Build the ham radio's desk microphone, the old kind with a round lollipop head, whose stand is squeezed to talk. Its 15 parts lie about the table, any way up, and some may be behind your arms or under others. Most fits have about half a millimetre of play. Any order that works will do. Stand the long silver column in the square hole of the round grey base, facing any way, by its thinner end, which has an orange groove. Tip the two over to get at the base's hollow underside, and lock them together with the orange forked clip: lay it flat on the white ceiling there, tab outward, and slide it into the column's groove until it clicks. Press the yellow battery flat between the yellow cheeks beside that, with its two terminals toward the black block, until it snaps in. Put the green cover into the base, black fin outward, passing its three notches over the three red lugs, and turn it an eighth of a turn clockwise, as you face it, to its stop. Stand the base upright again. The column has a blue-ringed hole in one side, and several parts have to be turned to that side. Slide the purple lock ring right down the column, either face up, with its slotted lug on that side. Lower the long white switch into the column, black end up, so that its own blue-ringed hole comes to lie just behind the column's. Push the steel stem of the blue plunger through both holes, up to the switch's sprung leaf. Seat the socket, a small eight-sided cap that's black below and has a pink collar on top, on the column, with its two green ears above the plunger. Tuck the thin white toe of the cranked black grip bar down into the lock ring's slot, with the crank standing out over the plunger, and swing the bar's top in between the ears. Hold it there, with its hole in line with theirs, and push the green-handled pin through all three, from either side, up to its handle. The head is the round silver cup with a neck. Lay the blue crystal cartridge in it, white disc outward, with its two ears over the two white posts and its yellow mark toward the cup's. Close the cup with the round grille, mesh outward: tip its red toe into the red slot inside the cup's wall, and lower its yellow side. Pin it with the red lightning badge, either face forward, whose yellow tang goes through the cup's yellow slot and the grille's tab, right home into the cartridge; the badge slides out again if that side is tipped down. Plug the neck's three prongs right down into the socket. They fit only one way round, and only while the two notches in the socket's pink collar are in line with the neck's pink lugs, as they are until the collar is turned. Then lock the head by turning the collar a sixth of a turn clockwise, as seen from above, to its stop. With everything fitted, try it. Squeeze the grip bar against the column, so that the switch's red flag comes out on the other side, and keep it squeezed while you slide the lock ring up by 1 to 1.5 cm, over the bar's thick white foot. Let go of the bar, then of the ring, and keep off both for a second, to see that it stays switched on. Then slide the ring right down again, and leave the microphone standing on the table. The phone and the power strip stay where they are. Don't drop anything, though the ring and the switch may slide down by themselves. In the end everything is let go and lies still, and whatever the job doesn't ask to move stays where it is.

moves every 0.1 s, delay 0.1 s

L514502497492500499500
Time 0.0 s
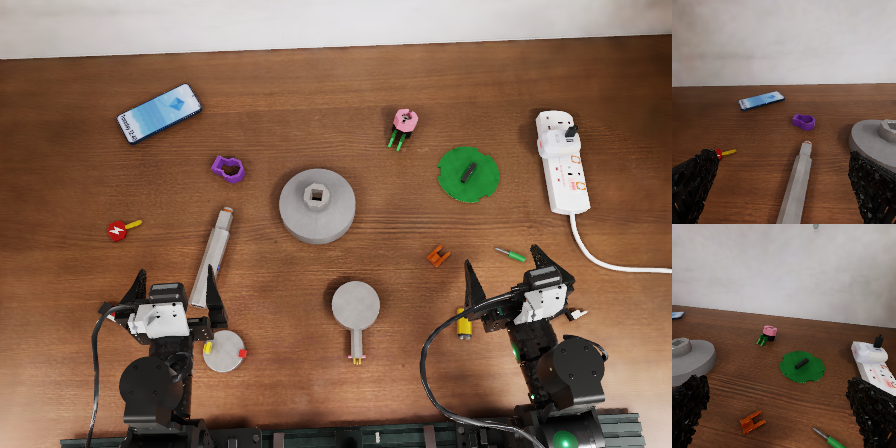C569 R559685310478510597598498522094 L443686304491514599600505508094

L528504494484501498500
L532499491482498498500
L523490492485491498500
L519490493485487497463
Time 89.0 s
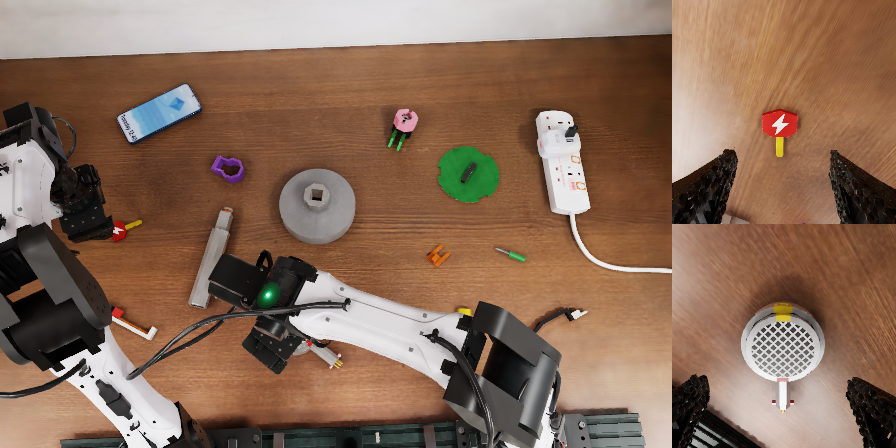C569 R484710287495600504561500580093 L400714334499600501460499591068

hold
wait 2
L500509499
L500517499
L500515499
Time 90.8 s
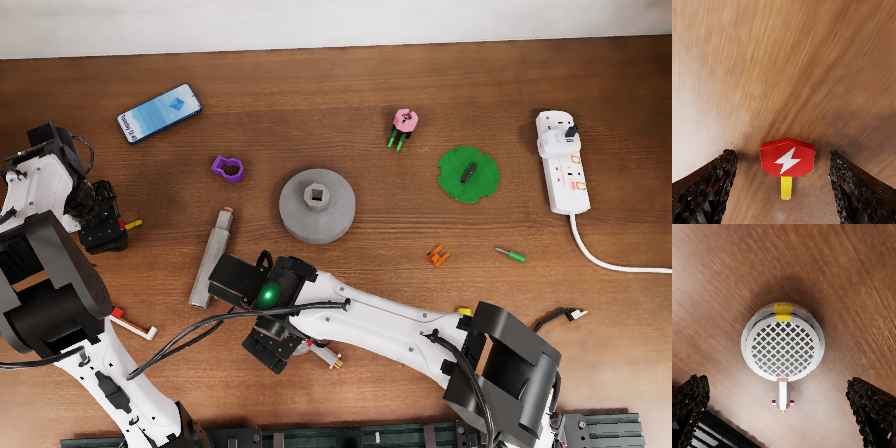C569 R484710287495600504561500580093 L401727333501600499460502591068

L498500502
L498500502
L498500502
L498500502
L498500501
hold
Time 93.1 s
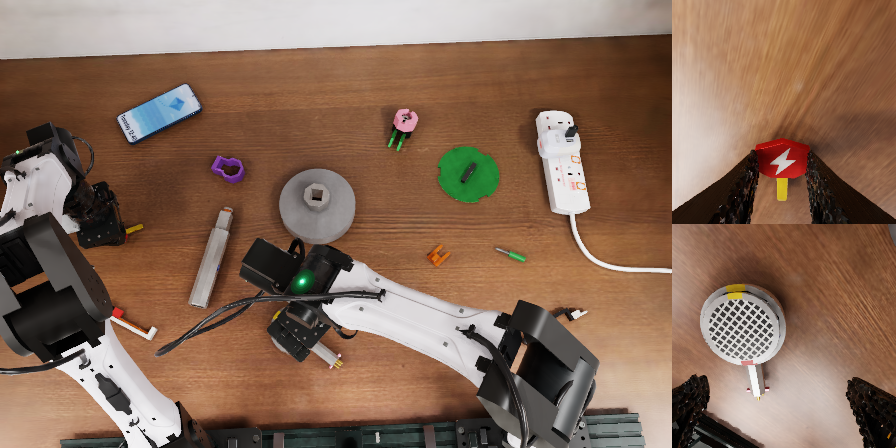C569 R494709292495600506567499575093 L403724331502600497462503593035

R533479520505506504500 L532467489504515502490
R523481517505505504500 L526474488502512501490
R523480517506505505500 L525476489503513501490
R526479518506505505500 L526474490504514501490
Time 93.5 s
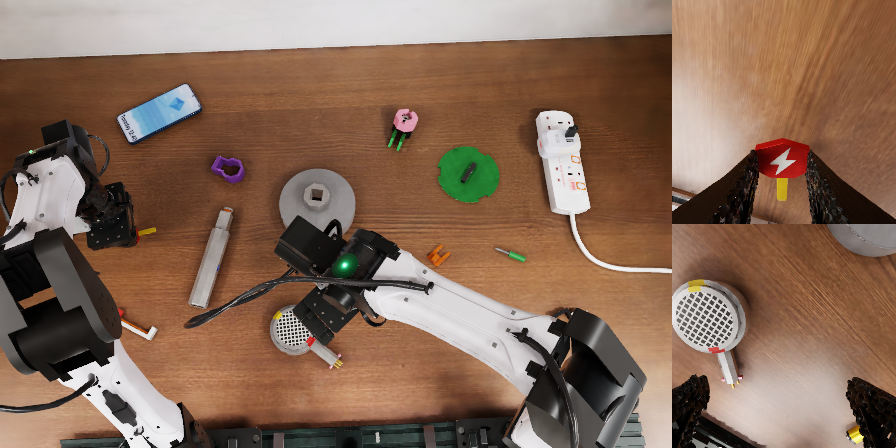C569 R503704297492599510572499570093 L411719328502600498475503597035

R532476522506507506500 L531471489504517501490
R532473523507507506500 L532471491505518502490
R532474522507506506500 L532474489504518502490
R532476521507506505500 L532477487504517501490
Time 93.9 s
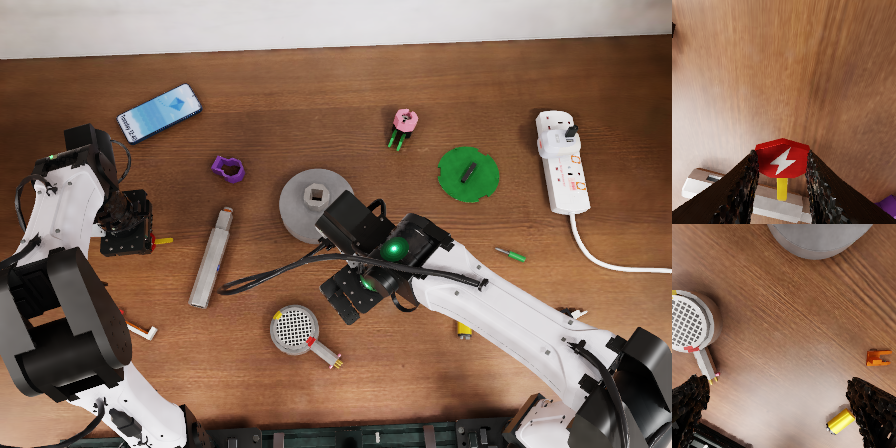C569 R513697304487598517578499563093 L421715323501600497491503600035

R531475521506505505500 L532480487504517501490
R530474521506505506500 L532483487504517501490
R529473520506505506500 L532485487504517501490
R519479512505502505500 L522486492504512501490
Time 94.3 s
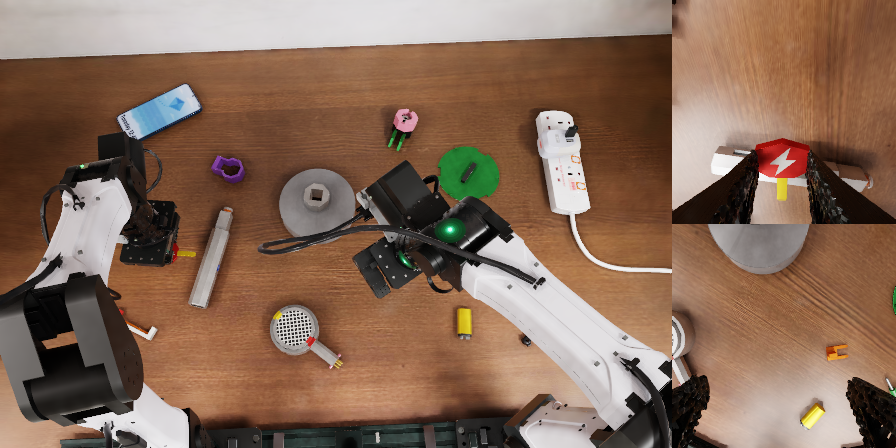C569 R524691313485596525583498555093 L432713318501600497509503600035

R507485504503499504500 L524489491504513500490
R498490499501498504500 L530493489504516500490
R497492498500498503500 L531494489504516500490
R498493499500499503500 L532496489505516500490
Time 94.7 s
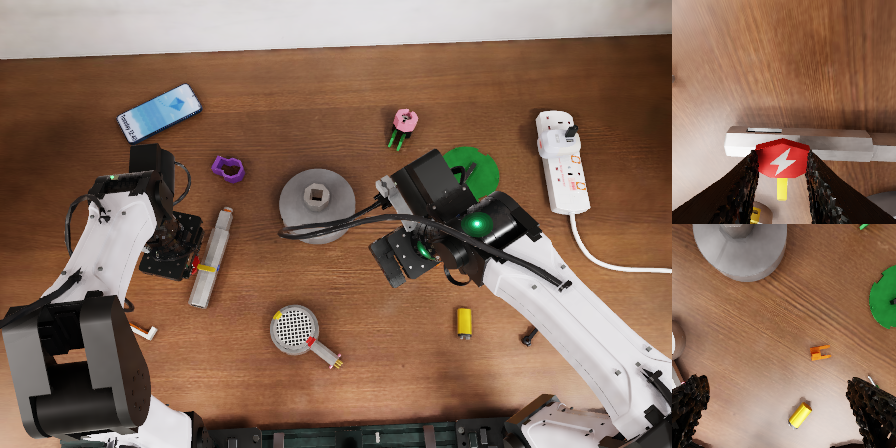C569 R528688315484595529584498554093 L441714313501600495525504597035

R498492499500499503500 L532498489505517500490
R498493499 L530499489505515500490
R498493500 L529501490505515500490
R498494501 L528501491505514500490
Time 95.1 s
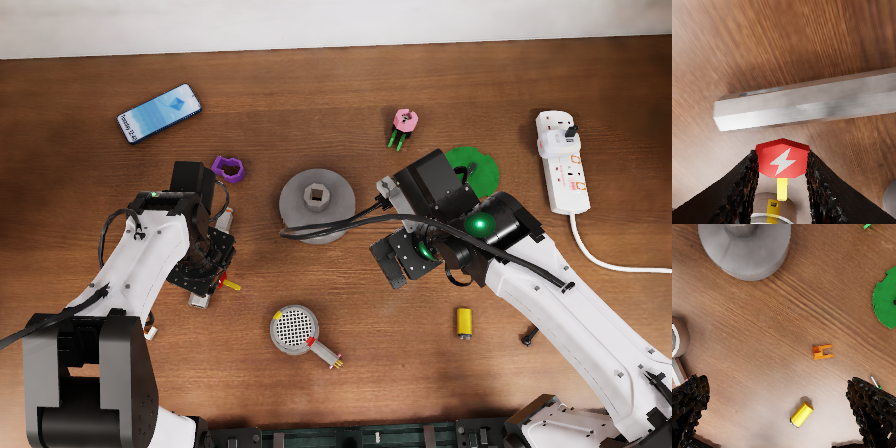C569 R527688315482595528584500555093 L451717308501600496542504591035

R499495502 L527501491504513500490
R499497502 L517496496504508500490
L512497498504506500490
L510499500504505500490
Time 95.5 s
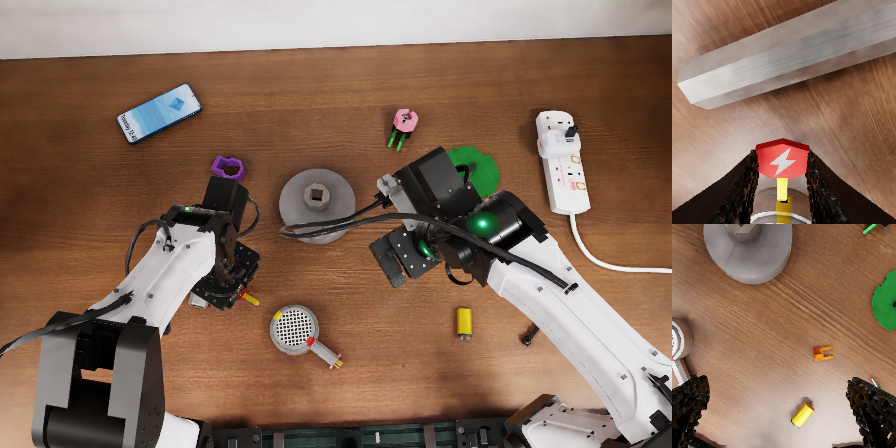C569 R527686315481594528584500555093 L459720304501600495553504585035

L510501498503506500490
L509501498503505500490
L508500499502504500490
L507500499502504500490
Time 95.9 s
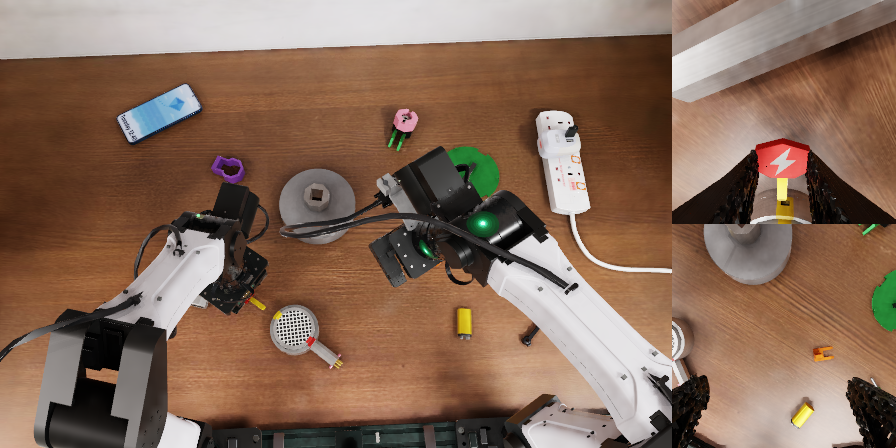C569 R527686315481594528584500555093 L461722303501600496557503582035

L505501501503503500490
L503504502503502500490
L502505503503501500490
L502502502
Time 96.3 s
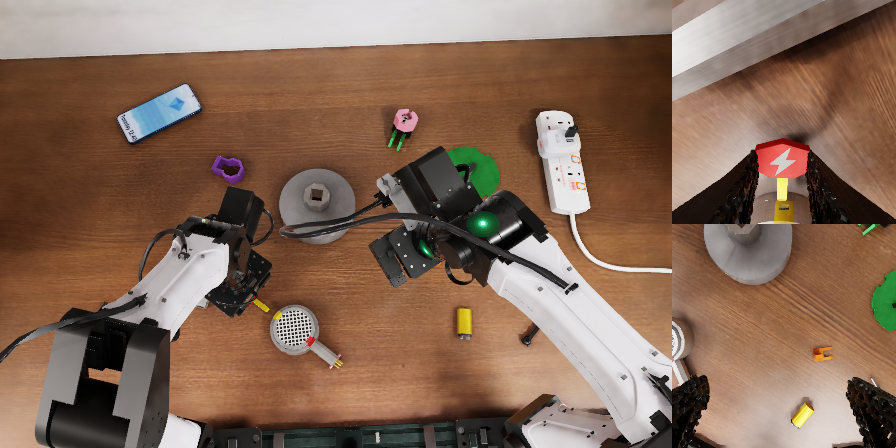C569 R527686315481594528584500555093 L463724303501600498559501581035

hold
L501499501
L502498501
L502498501
L501498501
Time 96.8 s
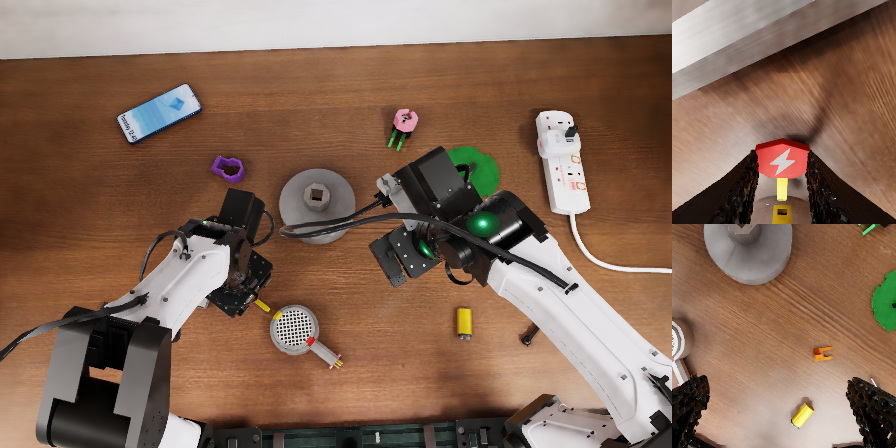C569 R527686315481594528584500555093 L463725303501600498559501581035

L500499501
L499498502
L499499501
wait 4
L502498499
L504498497
L506497496501500500490
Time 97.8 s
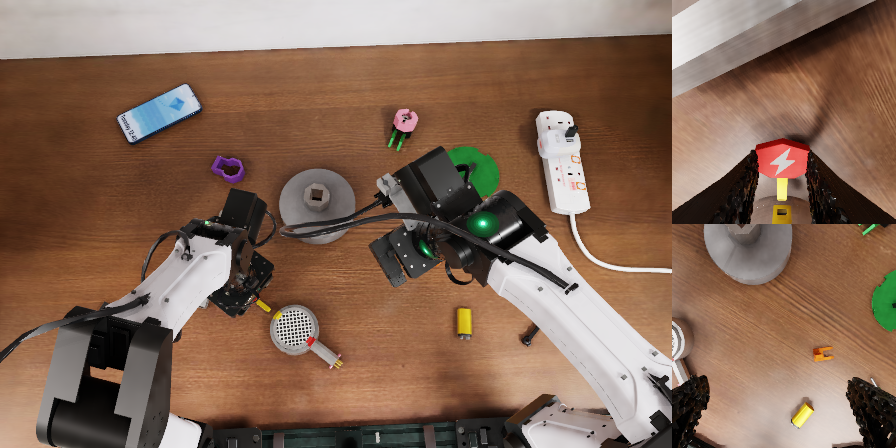C569 R527686315481594528584500555093 L463725303501600498560501580035

L506497496502500501490
L504496499
L502496501
L500496502
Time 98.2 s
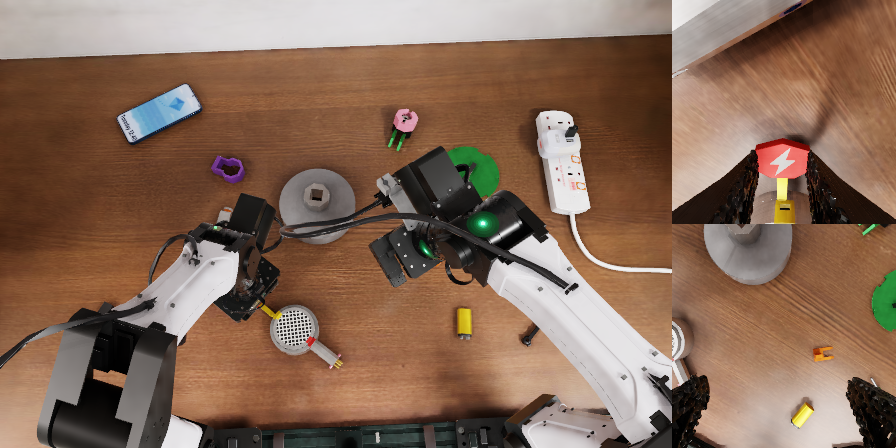C569 R527686315481594528584500555093 L465725302499600498561502579035

L501496502
L501496502
L501496502
L500497501
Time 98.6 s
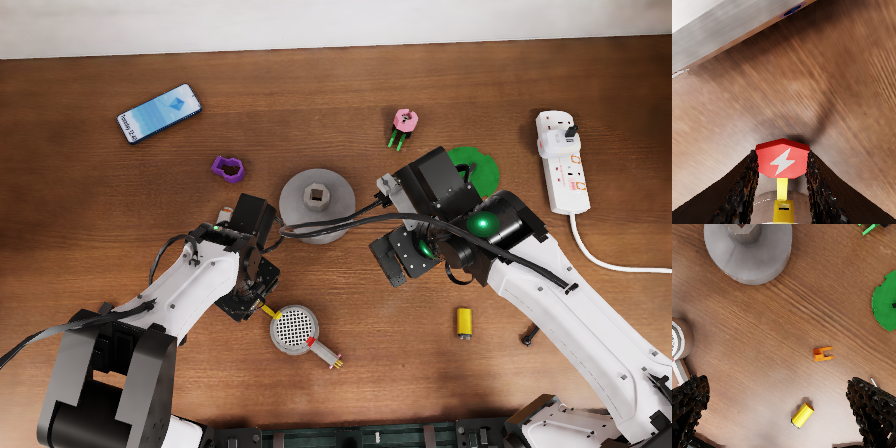C569 R527686315481594528584500555093 L465725302499600499561501579035

L500498501
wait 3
L501499499
L502499499
L503499498500500499490
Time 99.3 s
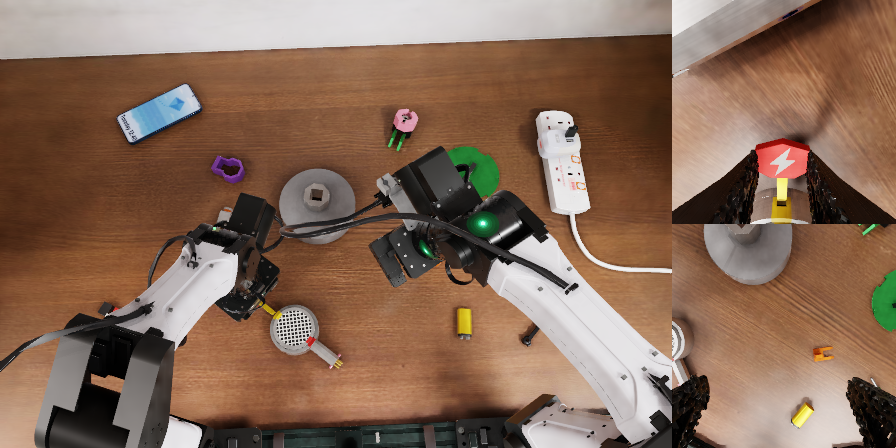C569 R527686315481594528584500555093 L465724302500600500560500580035

L503499498
L502500498
L502501498
L501501498
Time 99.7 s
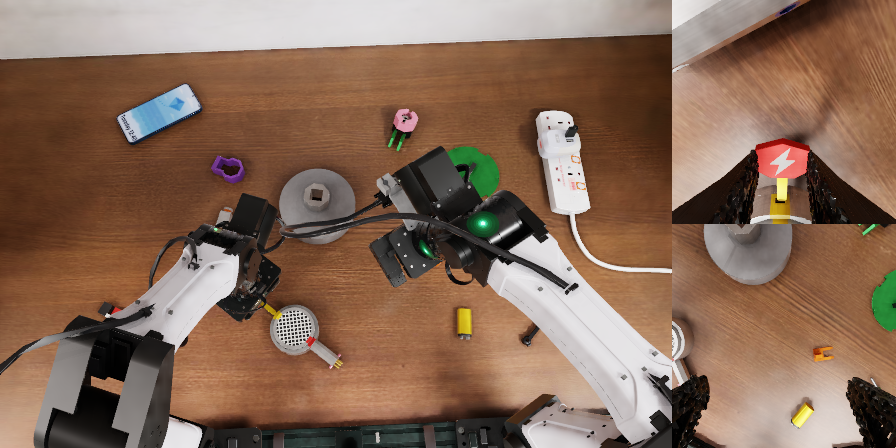C569 R527686315481594528584500555093 L466724302500600501560500580035

L501501499
L501501499
L501501498
L501501498
L501501498
L502500498
L503499498
L503499499
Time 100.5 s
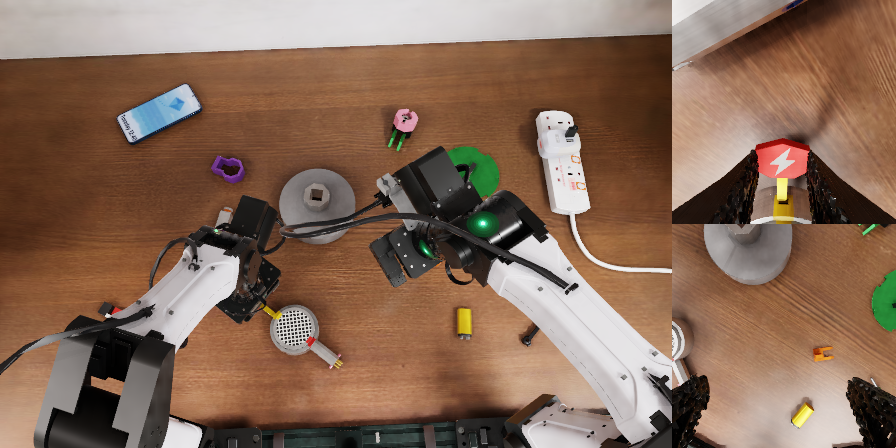C569 R527686315481594528584500555093 L466724301499600500560500580035

L503498500
L503499500
L502499500
L503499499
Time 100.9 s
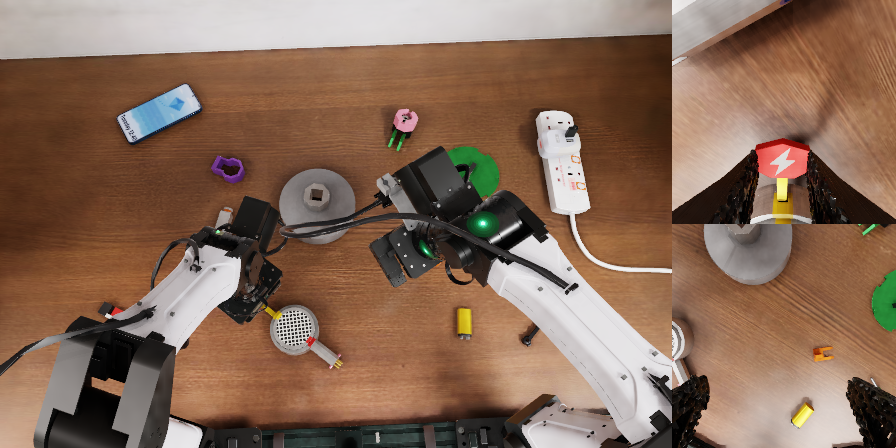C569 R527686315481594528584500555093 L466724301500600500560500580035

L504499498
L504500497
L504500497
L503500498
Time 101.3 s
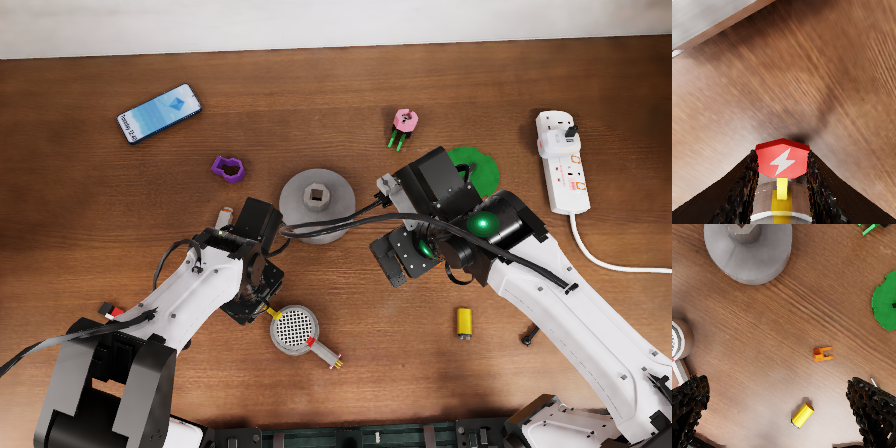C569 R527686315481594528584500555093 L467724300500600500561500580035

L502500499
hold
hold
L504500497
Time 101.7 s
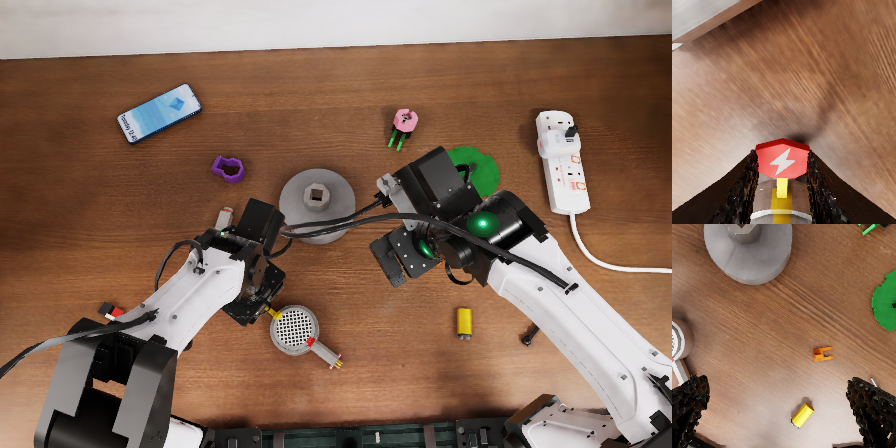C569 R527686315481594528584500555093 L467724300500600500560500580035

L507500494
L506500495
L505500496
L506500496
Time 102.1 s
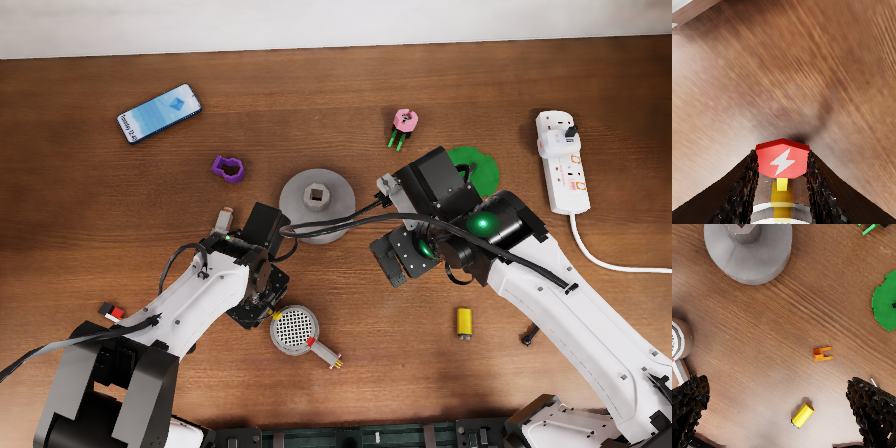C569 R527686315481594528584500555093 L469724299500600500561500579035

L506500495
L506499495
L506500495
L506500496
